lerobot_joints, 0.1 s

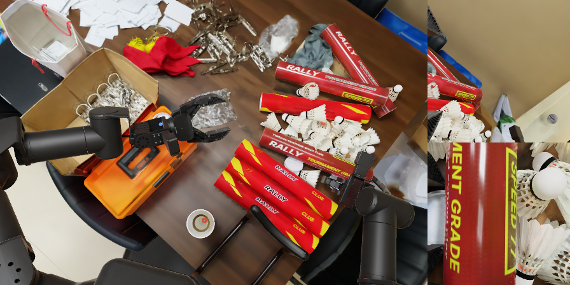R joints -44 -51 47 -63 -81 62 -16, 487 -444 7, 23 -1 -97, -6 -100 0, 67. L joints -66 53 -92 -107 26 -8 10, 516 -12 300, 57 -82 -10, -68 -40 -62, 85. Camera 247 -62 1169, 20 7 -98, 33 -94 0
{"right_j1.pos": -43.5, "right_j2.pos": -51.2, "right_j3.pos": 47.1, "right_j4.pos": -63.4, "right_j5.pos": -81.5, "right_j6.pos": 62.1, "right_j7.pos": -16.1, "right_grip.pos": 62, "left_j1.pos": -65.6, "left_j2.pos": 53.1, "left_j3.pos": -92.4, "left_j4.pos": -106.6, "left_j5.pos": 26.3, "left_j6.pos": -8.2, "left_j7.pos": 9.6, "left_grip.pos": 78}

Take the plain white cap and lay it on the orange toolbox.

{"right_j1.pos": -39.9, "right_j2.pos": -54.2, "right_j3.pos": 45.3, "right_j4.pos": -68.3, "right_j5.pos": -84.9, "right_j6.pos": 61.6, "right_j7.pos": -19.2, "right_grip.pos": 51, "left_j1.pos": -65.6, "left_j2.pos": 53.1, "left_j3.pos": -92.4, "left_j4.pos": -106.6, "left_j5.pos": 26.3, "left_j6.pos": -8.2, "left_j7.pos": 9.6, "left_grip.pos": 79}
